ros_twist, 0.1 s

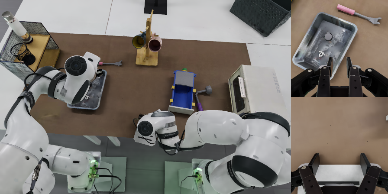R 292 -20 6, 44 -9 -89, -20 -98 0, 76. L 414 319 252, 40 18 -90, 43 -90 0, 30. Camera -40 12 1045, 41 1 -91, 6 -100 1

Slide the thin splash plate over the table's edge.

right_twist: {linear: {x: 0.001, y: -0.004, z: 0.001}, angular: {x: 0.00, y: 0.00, z: 0.00}}
right_gripper: {position: 0.076}
left_twist: {linear: {x: 0.000, y: 0.000, z: 0.000}, angular: {x: 0.00, y: 0.00, z: 0.00}}
left_gripper: {position: 0.030}
